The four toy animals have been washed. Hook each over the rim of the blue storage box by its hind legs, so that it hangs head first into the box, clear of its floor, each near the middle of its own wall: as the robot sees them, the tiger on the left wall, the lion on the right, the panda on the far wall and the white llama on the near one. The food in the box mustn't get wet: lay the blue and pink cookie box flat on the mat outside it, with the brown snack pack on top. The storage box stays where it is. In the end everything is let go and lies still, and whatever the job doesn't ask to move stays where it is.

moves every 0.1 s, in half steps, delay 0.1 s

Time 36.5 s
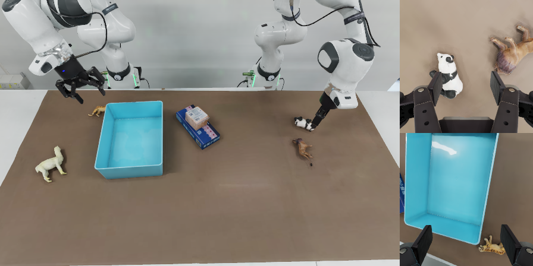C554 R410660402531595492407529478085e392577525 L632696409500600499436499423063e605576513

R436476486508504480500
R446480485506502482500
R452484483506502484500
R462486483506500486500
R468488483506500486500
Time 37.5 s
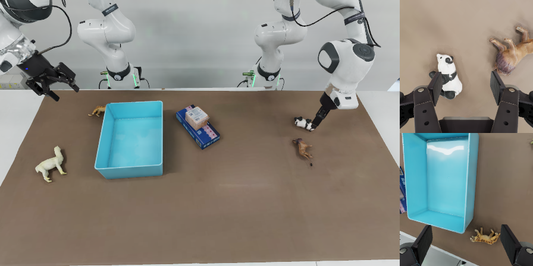C554 R392654400541591494409540486085e390577519 L632696408500600499436499423063e605576512

R490492490502498490500
R490492492502498490500
R494494492502496490500
R498496492500496490500
R502498492500496492500
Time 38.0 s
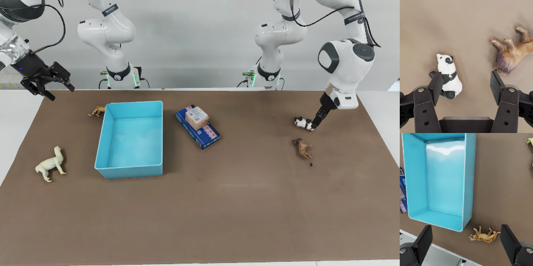C554 R389653399542591495410541488085e390576518 L632696408500600499436499423063e605576512

R506498494500496492500
R506498494500496492500
R506496494500496492500
R504498494500498494500
R502500496
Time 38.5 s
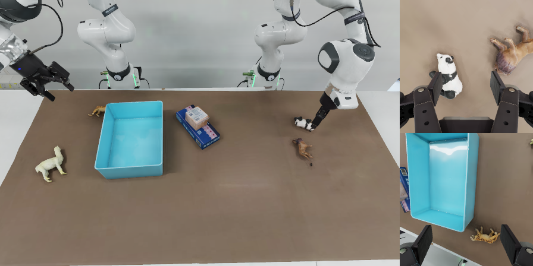C554 R389653399545589495411544487085e390576516 L632696409499600500436499423063e605576512

hold
hold
hold
hold
hold
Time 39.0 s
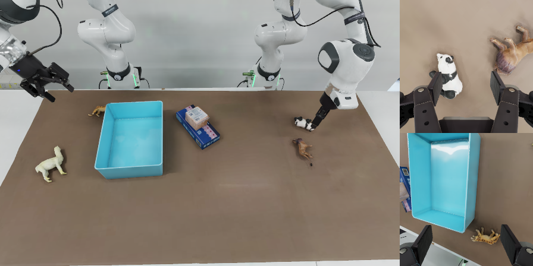C554 R390653398545589496412544486085e391576515 L632696409499600500436499423063e605576512

hold
L517508524
L535516547
L541520553
L537544551500502498500
L527560541
L517564530496502496500
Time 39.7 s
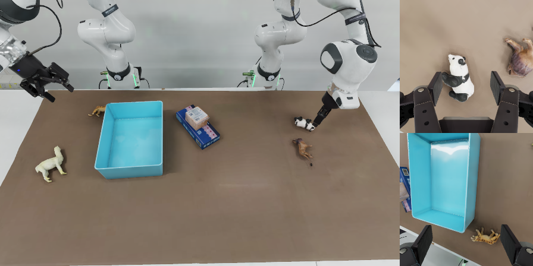C554 R390653398545589496412544486085e391576515 L636700414498600502436500424063e606577512

L513566520496502496500
L516562512
L516556506
L516548504
L514538502
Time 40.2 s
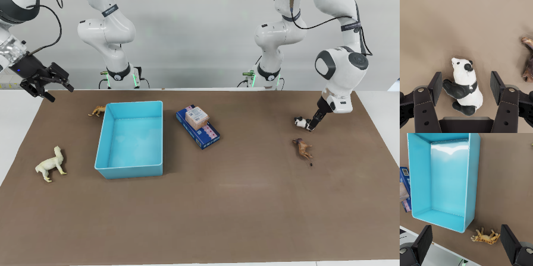C554 R390653398545589496412544486085e391576515 L636709416498600502435500424063e606577509

L512532502
L512528504
L512528504
L510528506
L510530506
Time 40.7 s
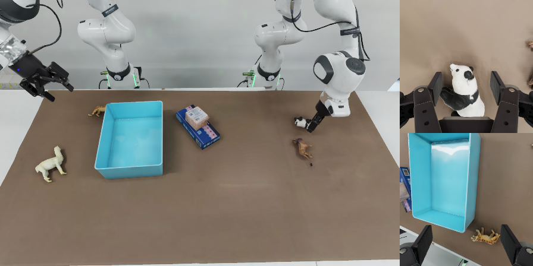C554 R390653398545589495412544486085e391576515 L636714416499600502435501424063e607577505

L510524506
L510520504
L510514504
L510512504
L510510504496500498460
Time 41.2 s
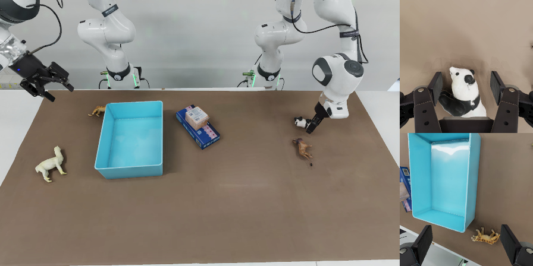C554 R390653398546589496412545486085e391576515 L636716416499600502435501424063e608577503

L510510504496500498460
L508508506496500498460
L506506504498500498460
L504504504498500498469
L504502504500500500470
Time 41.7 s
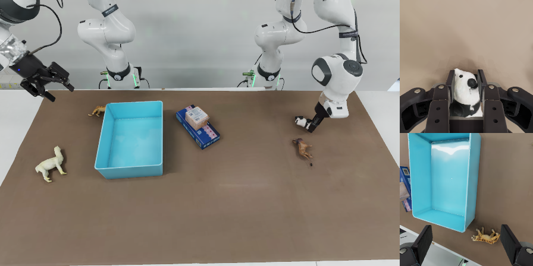C554 R390653398546589496412545486085e391576515 L637717416499600500435500424031e608577504

L504502504500500500470
L504502504
L504502504
L504502504
L504502504
L504502504
L504502504
L504502504
L504502504
L504502504
L504502504
L504502504
L504502504
L496474502498500500490
L488444502498502502490
L480416501496502504490
L452410499496502508490
L424412494496502512490
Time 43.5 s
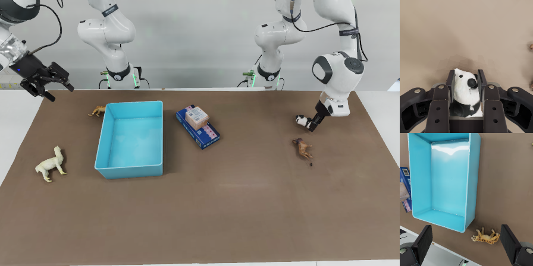C554 R390653398546589495412545486085e391576516 L637713416499600499435499424031e607577506

L402422492494504514490
L414444494496504512490
L410456496498504512490
L404464500498502514490
L392464497498502514490
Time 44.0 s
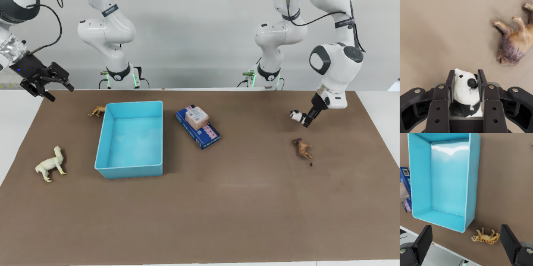C554 R390653398546589495412545486085e391576516 L625704413493600495434492426031e605576515

L410468502498502512490
L408464502498502512490
L404462502496500514490
L392460501496502514490
L408464504498502512490
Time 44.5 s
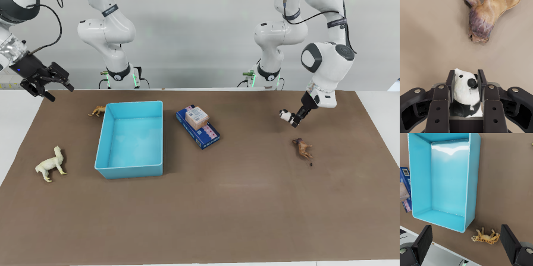C554 R390653398546589495412545486085e391576516 L610701411486599492433485427031e604576517

R524496501504506496480 L406464504498500512490
R550490501506512494480 L402462502496498512490
R572484504508518490481 L392460501496498514490
R566484504506516490500 L408464502496498512490
R568482506504518488500 L408464500496498512490
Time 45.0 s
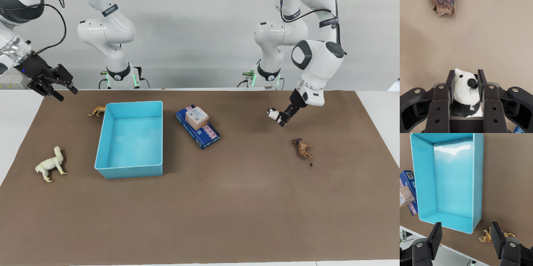C554 R395652398547588496412547493065e391576516 L595698409479597490432478430031e603576519

R570482506506520486500 L404464498494498512490
R580480506506522486500 L392462495494498514490
R564484506504516488500 L410464498496498510490
R568484504506516488500 L406464496496498510490
R572482504506518486500 L402460494494498512490
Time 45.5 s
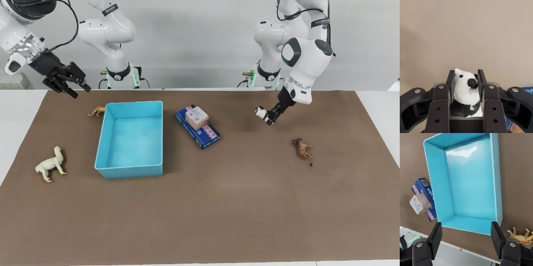C554 R407650399552586494415552505065e392576520 L581695408473596487433472432031e602577520

R580482504508520486500 L390456489494498514490
R564486504506516488500 L408460492496498512490
R542490503520534491500 L404458492496500514490
R520492503534554491500 L400458489496500514490
R510494500544570489500 L388458487494500516490
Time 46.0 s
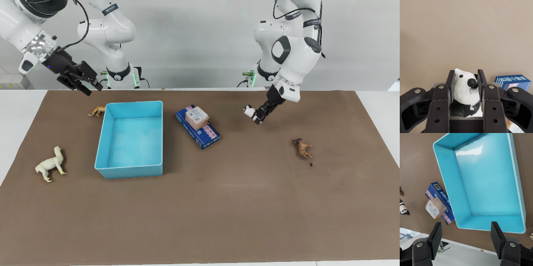C554 R418648400555583494420555523065e392577522 L568692406468593484434466433031e602577521

R504494498536556491500 L404464490496500512490
R502496500538560491500 L400466487496500512490
R502496500542566491500 L396466485498500514490
R502496502550574489500 L382466481498500516490
R504496502538556491500 L400472484500500514490
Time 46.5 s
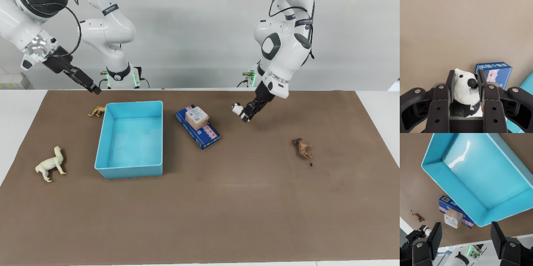C554 R419647400556583493442545568065e394577522 L554688405462590479435458436031e602577520

R504496502540558491500 L396474483498500514490
R504496504544564489500 L390472481498500514490
R504494504550574489500 L378470481498502516490
R502494504540556491500 L396472485500502512490
R504494504540556491500 L394472485498502514490
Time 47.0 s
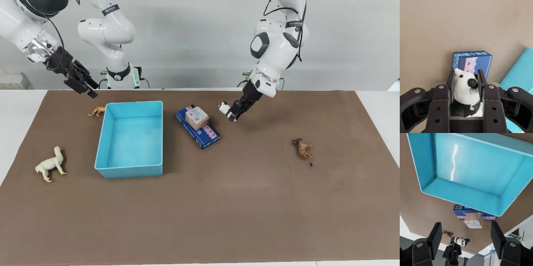C554 R419648399555583492480523595065e396577523 L539685402456587477438452439031e600576517

R504494504544564489500 L390470483498502514490
R504494504550572487500 L378468485498502516490
R504494504540556489500 L394472489498502514490
R504494506540558489500 L390472487498502514490
R504494504544564489500 L386470487498504516490
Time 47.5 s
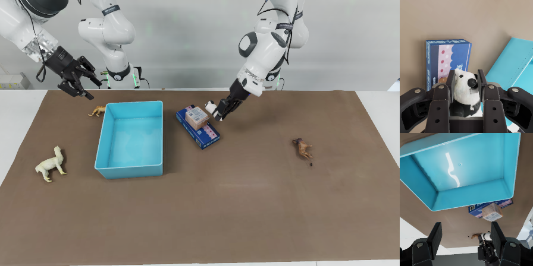C554 R419647399555583492521496598065e398577523 L525682400451583474440446441031e597577512

R504494504550572489500 L374466485496504516490
R504494506540556491500 L392470487498506514490
R504494506540556491500 L390472487496506514490
R504494506544564489500 L386470487496506516490
R504494504550572487500 L374466487496506516490
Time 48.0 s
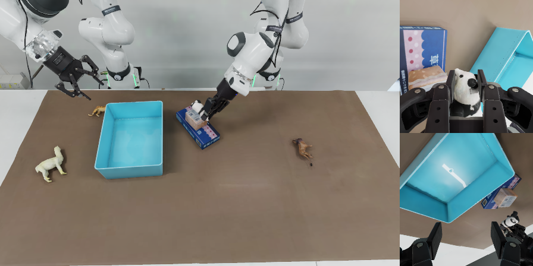C554 R419648399555583492557469576065e400577523 L511679398446579471443441443031e594577507

R504494506540556489500 L390470491498504514490
R528490507528538489500 L386470491498504516490
R554486507518526486500 L382470489496504516490
R574484508514522484500 L372466489496506518490
R562488510510516488500 L388470493496506514490
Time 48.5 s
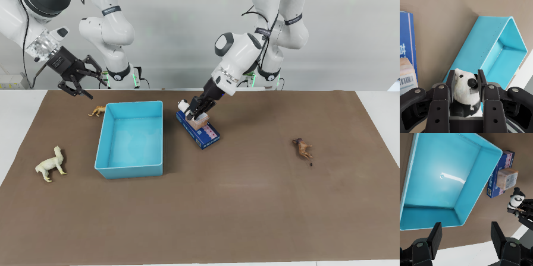C554 R423647399558581492574452546065e402577523 L497676395441575469446435446031e589579501

R558502505508514490500 L386470491496506516490
R558516499506514490500 L382468491496506516490
R564526498506514488500 L372464491496506518490
R552524497504512492500 L388466495498504516490
R534514499502506494500 L384466493496504516490
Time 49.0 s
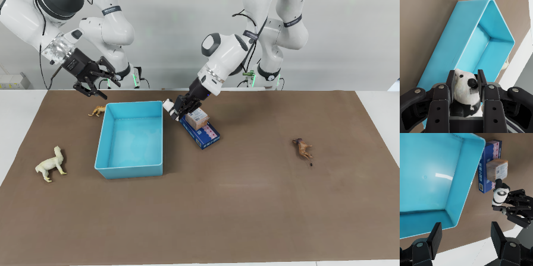C554 R434649400561579492575445536065e404577524 L482674393437570467449430450031e584581495

R520502499500504496500 L380466493496506516490
R512492496 L372462493496506518490
R510490496 L386466495496506516490
R510492496 L394468495496504516490
R510492498 L404470498498504514490
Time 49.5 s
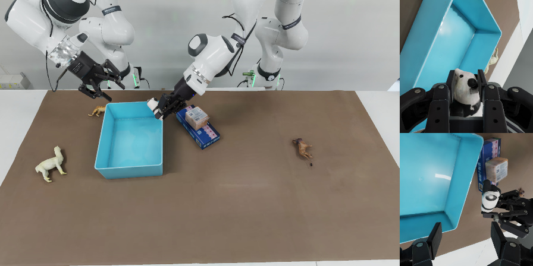C554 R436650400561579492576445534065e404577524 L468671391433565465453425453031e579585489

R508494498 L408470500498504514490
R504496498 L416468502500504514490
L422470504500504512490
L430470504500504512490
L434472506500504510490
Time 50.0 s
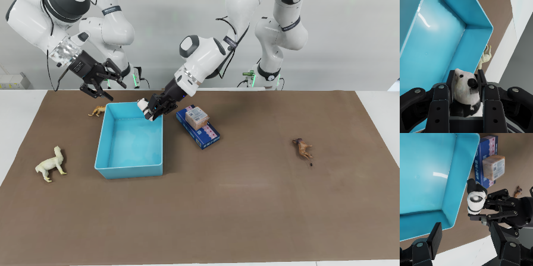C554 R438649400562578491575444535065e405577525 L460670389430562463455423455031e575588485

L438472508500504510490
L438472508500504510490
L438472508500504510490
L442474511500504510490
L448476511500504508490
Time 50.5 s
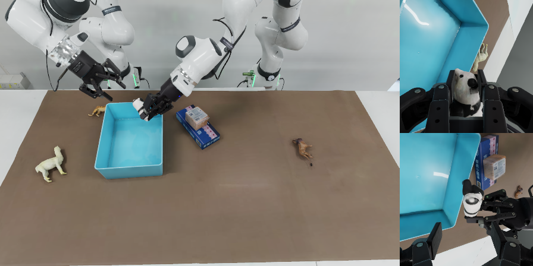C554 R437650400562578491575444534065e405577525 L456669388429560463457421456031e573589483

L454476511500504508490
L458476513502504508490
L460476513502504508490
L460476513502504508490
L464480513502504506490
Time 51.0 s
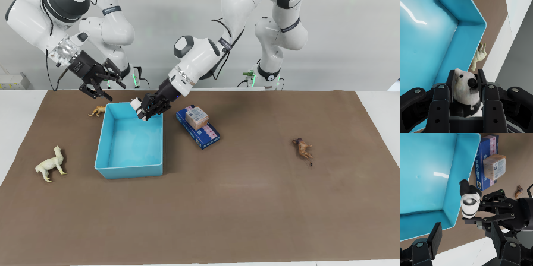C554 R437650400562578491575444534065e405577525 L454668388428559463457421457031e572590483

L474488509502504504490
L486496504
hold
hold
L504500500
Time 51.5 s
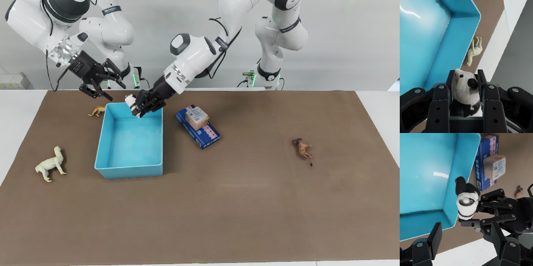C554 R437650400562578491575444534065e405577525 L449666390427557464458420457031e571591482

L506500500
L504498502
L504498502
L504498502
L504496502
L504496502
L502496504
L502496504
L502496504
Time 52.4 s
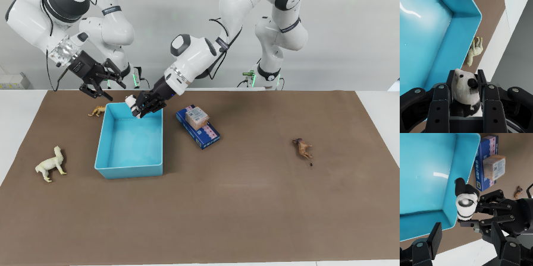C554 R437650400562578491575444534065e405577525 L450666389426558464458420457031e571591482

L502498504
L504500502
L504502502
L504504502
L504504502
R518520506494508506500 L504504502
R536540513486514512500 L504504502
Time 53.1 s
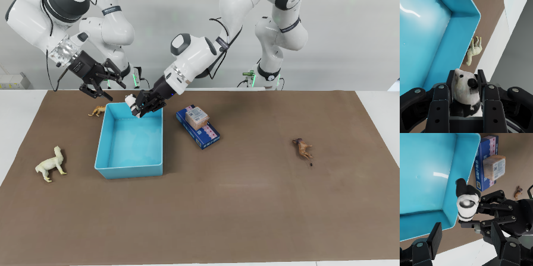C554 R437650400562578491575444534065e405577525 L449665389426557464459420457031e571591482

R546558509484518516500 L504504502
R548566511486518516500
R538556507492514512500
R530546501496510506500
R522532495498506502500
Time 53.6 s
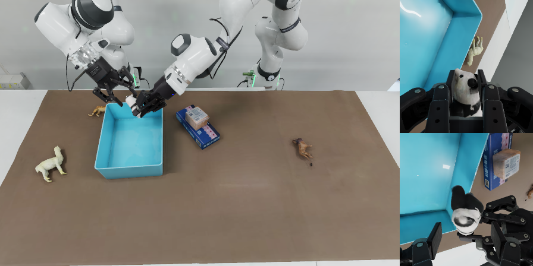C554 R445659400556581481581452533065e409579530 L450666390426558465458420457031e571591482

R518524490
R516516490
R514510490
R514508490500502500491
R514508490500502500491
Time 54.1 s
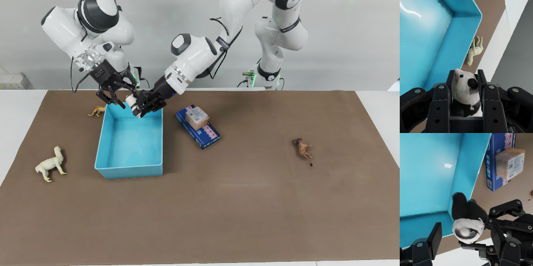C554 R446662401555581479582452532065e409579531 L450666390426558465458420457031e572591482

R514508490500502500492
R514508492
R512508492
R508506494
R504504496
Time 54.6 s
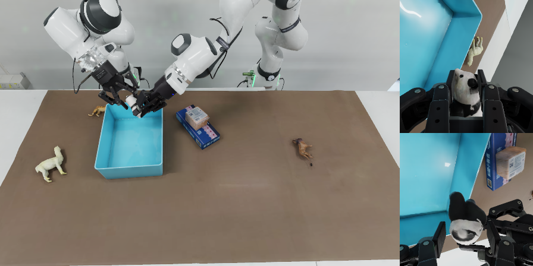C554 R447663400555581479582453532056e408579530 L450666390426558464458420457031e572591482

hold
R498496498
R498494498
R498494498500500500460
R500494500500500500460
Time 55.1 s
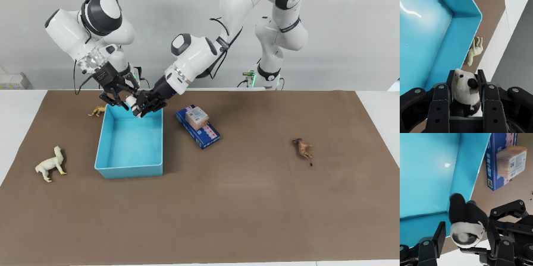C554 R447664400555581479582452531055e408579529 L450666390426558464458420457031e572591482

R500494500500500500460
R494498498498500502460 L496498502
R494498498498500502460 L496498502
R494498498498500502460 L496498502
R494498498 L496498502
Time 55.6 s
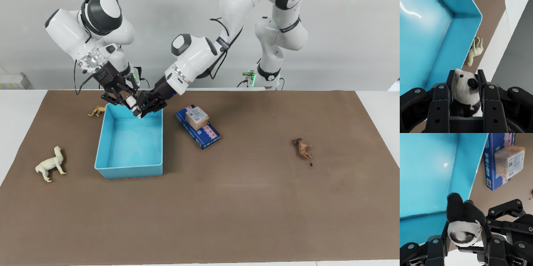C554 R448663400555581479582452531041e408579529 L450666389427558464458420457031e572591482

R494498498 L496498502
R494498498 L496498502
R494498500 L496498502
R494498500 L496498502
R494498500 L496498502
R494500500 L498500502500500502517
R496500500 L498500502500500502517
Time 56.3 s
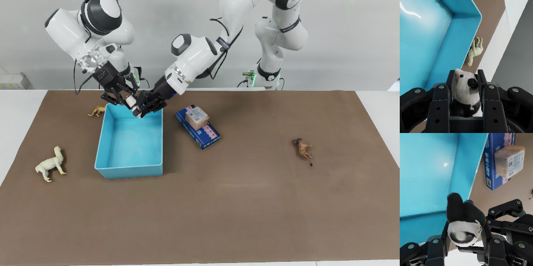C554 R448663400555581479582452531041e408579529 L450666389427558464458420457031e572591482

R496500500 L498500502500500502517
L498500502500500500511
R500502506 L504502496
R502504506 L504502496
R502502506 L504502496
R502502506 L504502496
R502502506 L504502496
R502502506 L504502496
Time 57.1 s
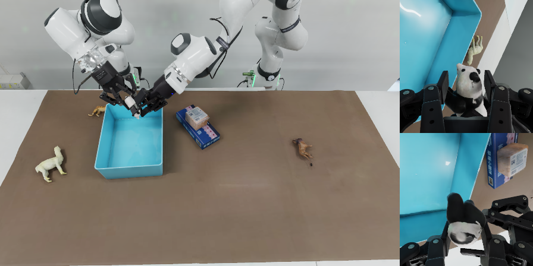C554 R447663399554581477583453531041e408579529 L449666390426558465458420457048e572591482

R502502506 L504502496
R502502506 L502502496
R502502504
L522484511
L543466523
L559454533
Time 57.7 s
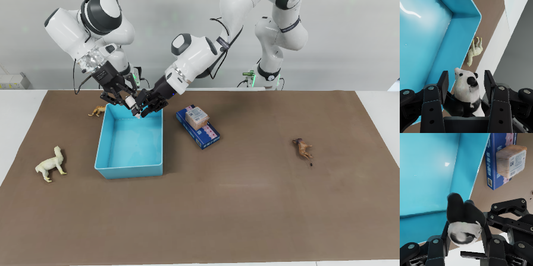C554 R447663399555581478582453532040e408579529 L451665389427557464459420457048e572590483

L557458533
L557462535
L553470533
L547478529
L541482525
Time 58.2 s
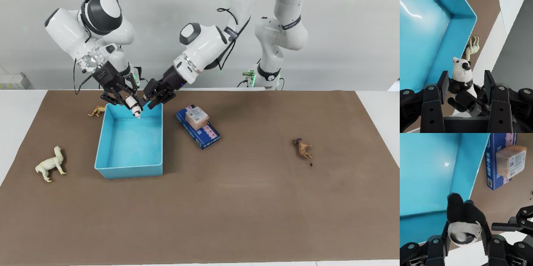C554 R448663399555581478582453532040e408579529 L459657393426557463459419457048e578585490

L535486523
L530488519
L526488519
Re512502500 L524488517
Re512502500 L524488517
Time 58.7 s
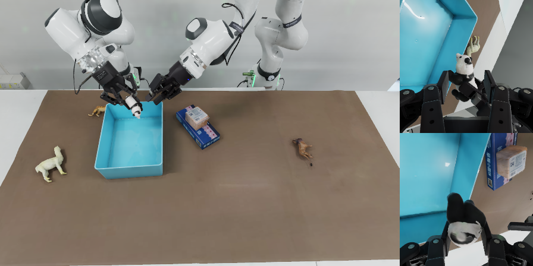C554 R447663399555581478582453532040e408579530 L463655396427557463458420457048e582582495

L522488515
R502496500 L518492512
R504496498 L514494512
R504496498 L510498510
R504496498 L508498508
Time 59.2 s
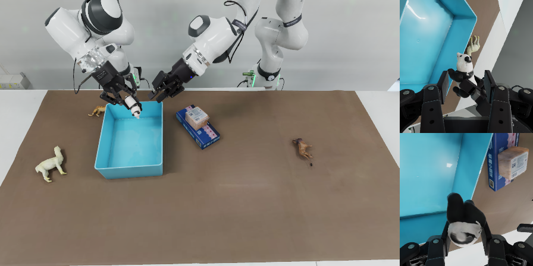C554 R447663400553582479583454532040e409579530 L466653397427557463458420458048e583581497

R504496498 L506498508
R504498498 L506498508
L506498506
L506498506
L502498504
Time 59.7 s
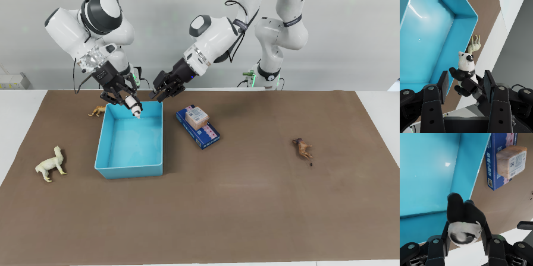C554 R447663400555581478582453532040e410579530 L466653397426558464458420458048e584581498

hold
hold
hold
hold
hold
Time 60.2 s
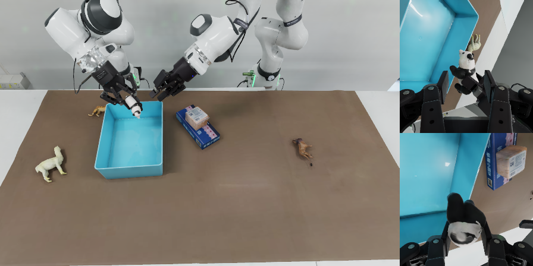C554 R447663400555581478582453532040e410579530 L467653398426558465458420457048e584580499

hold
R498506484500494510490 L528510501502500494527
R497514470498490518490 L558516505504500488527
R495518454497486528490 L584522510506500484526
R493518452497488526490 L578516512504502484513
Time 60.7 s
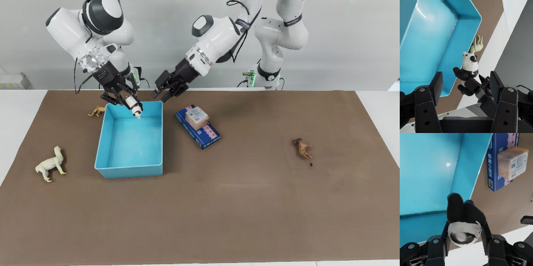C554 R447663399552582479583456534040e410579529 L470654398428560465457422455067e585580500

R493522442499486526490 L584516516504502482500
R492524436499486528490 L588516518504502482500
R492526430499484532490 L596520518506502480500
R496522438501488526490 L578516516504502482500
R498522436501488526490 L582516516504502482500
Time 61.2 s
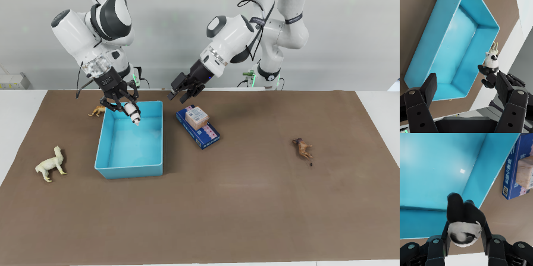C554 R446667393540590481585471544040e411577521 L485658400434568469450428452075e591578507

R496522434501488528490 L584516516504502480500
R494522430501486530490 L594520516504502480500
R498518438499490524490 L578512512502502484500
R498518434501488524490 L580512512502502482500
R496520432501486526490 L584514514504502480500
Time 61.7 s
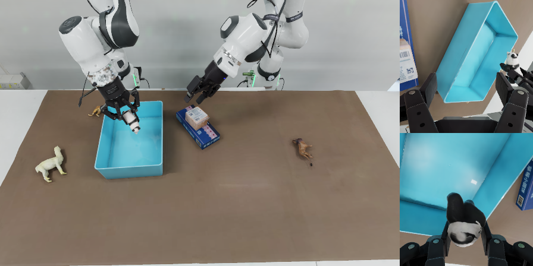C554 R446670386528595485584484552040e410576511 L499662402440575472443436449075e595577514

R496522426501484530490 L592516514507502478500
R502518436501488522490 L576510512504502484500
R503514450498466518490 L578508512502502484500
R501508464492440516490 L582510512502504482500
R499504474488418516490 L592514512505504478500
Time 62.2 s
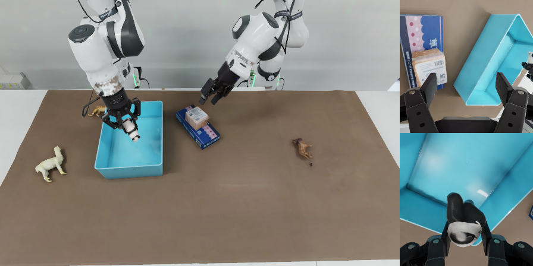C554 R445673379517598487577495564040e408576501 L514666404448582476436444446075e598577519

R497502480490432514490 L576508510502502482500
R496502482490430514490 L578508510502502482500
R496502482488422516490 L582510510502502482500
R496502482486412518490 L592512512504502480500
R496504482490430514490 L576506508502502484500
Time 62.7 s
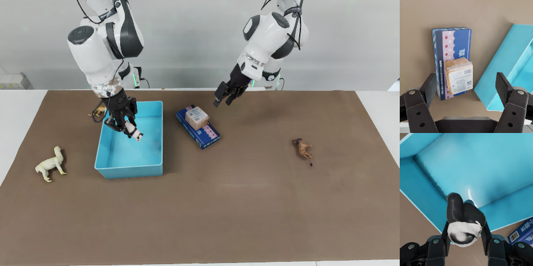C554 R445673378517598487538506592040e408577500 L528671407457588481431454445075e599577524

R498504484490428514490 L578506508502502482500
R500504484488420516490 L582508510503504480500
R502504482486410518490 L592512510503504478500
R502504482490430514490 L574506506502502484500
R502506482490428514490 L578506506502502484500
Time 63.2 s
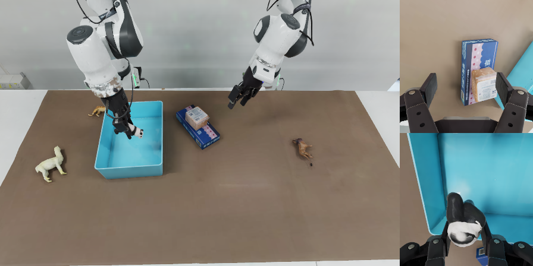C554 R445672379516598487488515598040e407576500 L543674409466593486426464443075e600577527

R500506482490422516490 L582508508502504482500
R501506480488410518490 L594510508503506478500
R501506480490430514490 L576506506500506482500
R501506480490428514490 L578506506500506482500
R501508480488422516490 L582508506502506482500
